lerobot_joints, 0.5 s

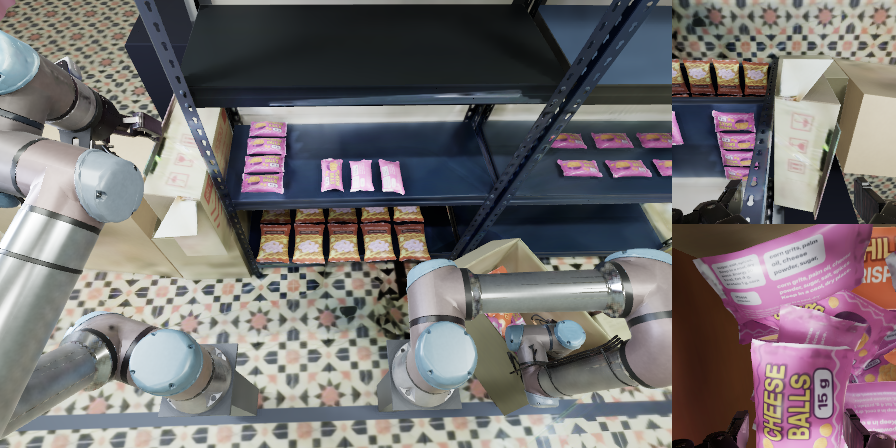R joints -4 -13 113 -202 -89 -20, 102 -783 207, 0 -22 -97, 96 28 -7, 76. L joints 72 -127 112 -103 -81 -16, 374 336 993, 50 1 -87, -3 100 -1, 88. Camera -147 -35 1507, 53 -3 -85, -3 -100 2
{"right_j1.pos": -3.7, "right_j2.pos": -12.9, "right_j3.pos": 112.5, "right_j4.pos": -201.8, "right_j5.pos": -89.5, "right_j6.pos": -20.2, "right_grip.pos": 87, "left_j1.pos": 72.2, "left_j2.pos": -126.9, "left_j3.pos": 112.0, "left_j4.pos": -103.1, "left_j5.pos": -80.6, "left_j6.pos": -16.3, "left_grip.pos": 100}

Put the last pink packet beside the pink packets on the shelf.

{"right_j1.pos": -3.7, "right_j2.pos": -13.1, "right_j3.pos": 112.6, "right_j4.pos": -201.6, "right_j5.pos": -89.4, "right_j6.pos": -20.2, "right_grip.pos": 72, "left_j1.pos": 72.2, "left_j2.pos": -126.9, "left_j3.pos": 112.0, "left_j4.pos": -103.1, "left_j5.pos": -80.6, "left_j6.pos": -16.3, "left_grip.pos": 100}
